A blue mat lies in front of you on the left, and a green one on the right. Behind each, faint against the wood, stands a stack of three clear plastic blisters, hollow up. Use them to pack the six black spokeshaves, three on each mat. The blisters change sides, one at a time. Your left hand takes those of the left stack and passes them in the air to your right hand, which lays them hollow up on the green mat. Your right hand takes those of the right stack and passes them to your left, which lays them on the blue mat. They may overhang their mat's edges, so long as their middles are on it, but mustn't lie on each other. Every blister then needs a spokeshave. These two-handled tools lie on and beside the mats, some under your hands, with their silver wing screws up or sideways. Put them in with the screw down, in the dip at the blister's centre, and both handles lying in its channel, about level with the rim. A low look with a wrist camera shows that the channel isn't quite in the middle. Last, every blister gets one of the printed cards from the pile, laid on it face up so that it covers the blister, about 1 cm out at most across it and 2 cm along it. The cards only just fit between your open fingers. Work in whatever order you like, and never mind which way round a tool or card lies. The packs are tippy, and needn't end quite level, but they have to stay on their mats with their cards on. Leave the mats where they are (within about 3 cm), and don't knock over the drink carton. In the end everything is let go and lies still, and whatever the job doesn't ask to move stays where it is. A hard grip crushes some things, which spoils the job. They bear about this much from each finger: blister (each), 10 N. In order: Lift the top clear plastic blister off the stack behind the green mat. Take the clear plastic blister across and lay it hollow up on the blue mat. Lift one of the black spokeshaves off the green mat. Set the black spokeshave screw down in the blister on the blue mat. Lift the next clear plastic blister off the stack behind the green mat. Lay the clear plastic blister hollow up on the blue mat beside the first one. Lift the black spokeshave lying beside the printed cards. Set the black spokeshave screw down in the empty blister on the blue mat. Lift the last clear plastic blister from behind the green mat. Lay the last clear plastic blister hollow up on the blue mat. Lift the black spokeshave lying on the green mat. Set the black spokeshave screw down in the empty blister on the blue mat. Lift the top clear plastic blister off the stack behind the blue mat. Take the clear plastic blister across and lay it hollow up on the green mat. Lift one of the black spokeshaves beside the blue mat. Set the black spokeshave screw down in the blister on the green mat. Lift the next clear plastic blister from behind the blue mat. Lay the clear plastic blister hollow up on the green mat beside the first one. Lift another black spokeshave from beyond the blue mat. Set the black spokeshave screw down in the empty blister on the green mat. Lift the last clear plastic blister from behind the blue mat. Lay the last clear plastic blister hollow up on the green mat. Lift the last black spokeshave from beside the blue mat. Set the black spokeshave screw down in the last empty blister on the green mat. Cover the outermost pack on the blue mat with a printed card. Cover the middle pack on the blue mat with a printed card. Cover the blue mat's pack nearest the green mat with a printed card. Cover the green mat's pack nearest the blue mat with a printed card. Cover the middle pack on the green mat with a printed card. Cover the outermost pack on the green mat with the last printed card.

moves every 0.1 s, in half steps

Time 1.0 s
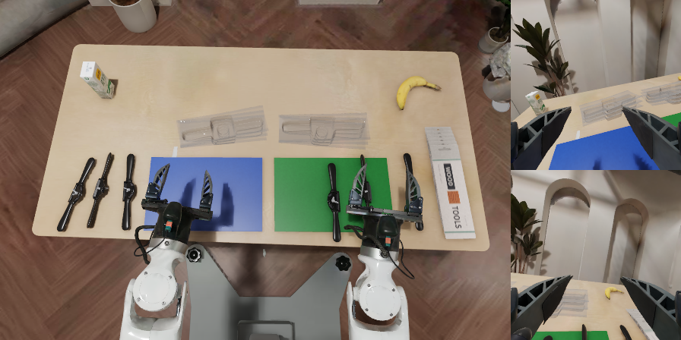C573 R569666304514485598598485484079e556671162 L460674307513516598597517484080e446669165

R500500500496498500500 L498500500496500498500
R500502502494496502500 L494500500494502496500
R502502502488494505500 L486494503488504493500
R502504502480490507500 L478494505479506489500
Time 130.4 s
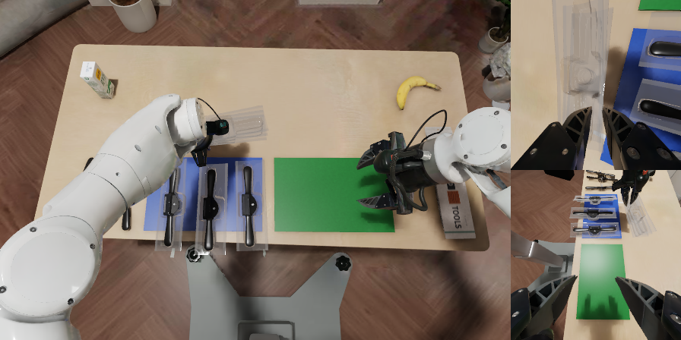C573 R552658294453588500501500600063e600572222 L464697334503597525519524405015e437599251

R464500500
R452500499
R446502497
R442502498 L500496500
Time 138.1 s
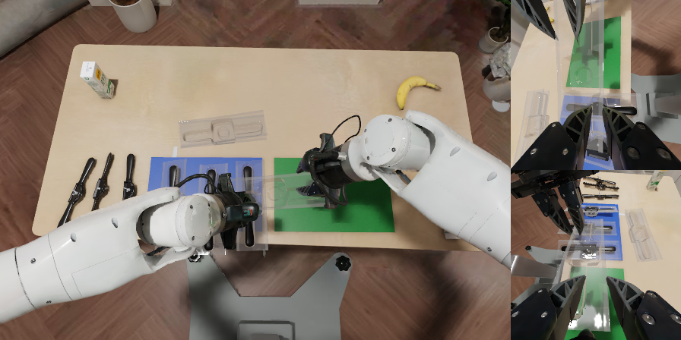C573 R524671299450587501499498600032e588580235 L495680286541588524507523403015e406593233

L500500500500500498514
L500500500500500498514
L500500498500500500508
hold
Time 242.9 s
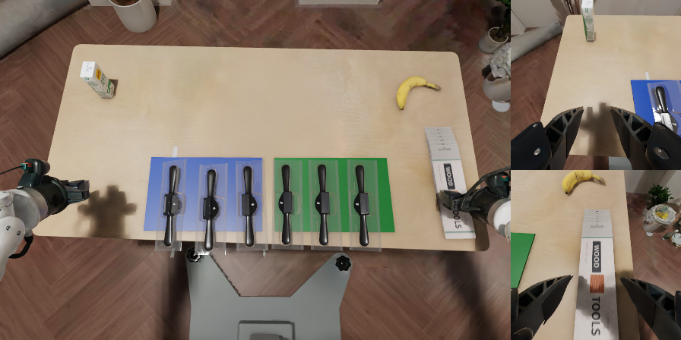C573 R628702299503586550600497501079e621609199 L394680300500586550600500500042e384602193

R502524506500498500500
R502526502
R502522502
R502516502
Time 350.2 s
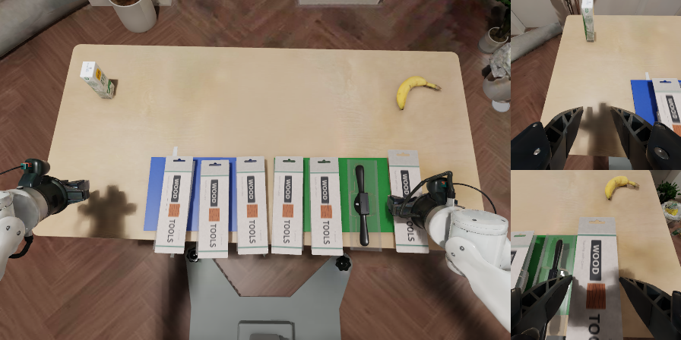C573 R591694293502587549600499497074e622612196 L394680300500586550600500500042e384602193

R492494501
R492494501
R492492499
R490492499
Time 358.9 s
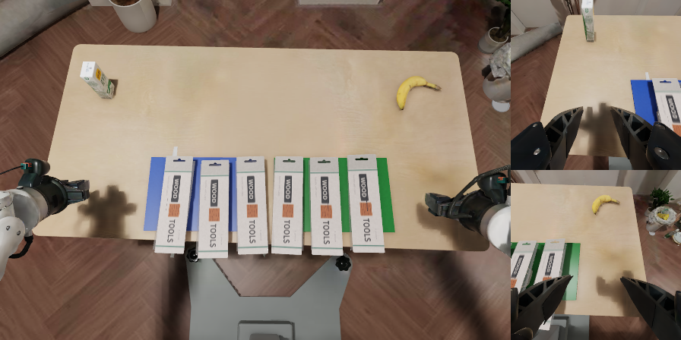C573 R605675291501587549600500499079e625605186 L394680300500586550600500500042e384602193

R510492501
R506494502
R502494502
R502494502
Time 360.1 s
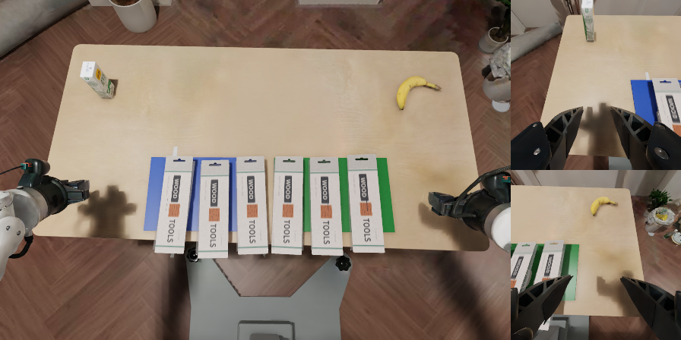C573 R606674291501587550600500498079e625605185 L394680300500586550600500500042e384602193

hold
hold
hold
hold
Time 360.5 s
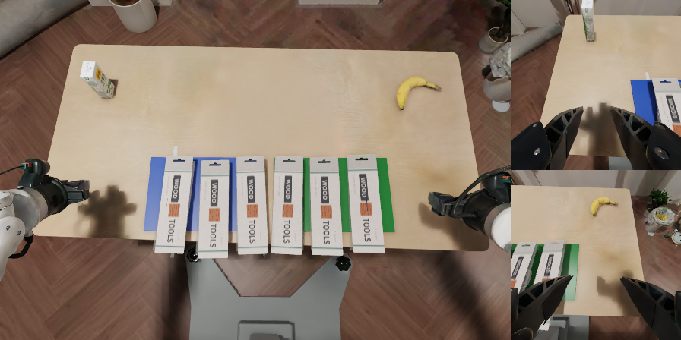C573 R606674291501587550600500498079e625605185 L394680300500586550600500500042e384602193

done
